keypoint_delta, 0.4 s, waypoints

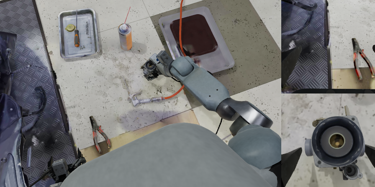R 48 1167 544, -42 83 36, 66 1 75, 93. L -291 976 105, -26 58 77, 95 0 32, 101. Camera 1209, 0 94 33, 100 0 0

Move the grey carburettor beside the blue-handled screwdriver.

R501493501539502543463500458
